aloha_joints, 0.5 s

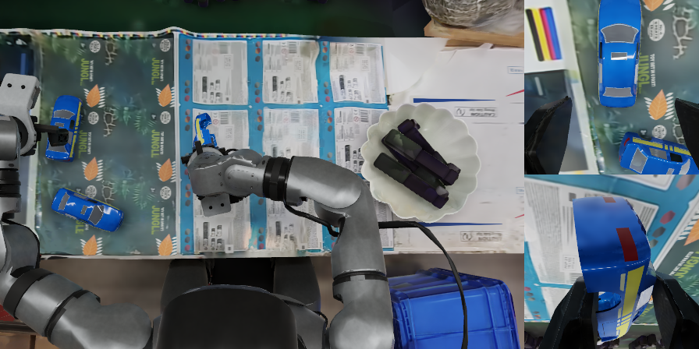R joints -81 -12 82 15 -45 -15 63, 275 66 54, 33 12 -94, -24 97 5, 35. L joints -65 72 -45 31 -40 77 -36, 303 339 103, 23 -1 -97, -11 -99 -2, 73. Camera 143 3 872, 12 -5 -99, 0 -100 5
[-1.134, 1.257, -0.779, 0.547, -0.706, 1.346, -0.635, 0.91, -1.411, -0.208, 1.437, 0.266, -0.785, -0.268, 1.105, 0.44]

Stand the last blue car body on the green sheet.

[-1.134, 1.257, -0.779, 0.547, -0.706, 1.346, -0.635, 0.92, -1.243, -0.392, 1.397, 0.057, -1.014, 0.039, 0.824, 0.00]
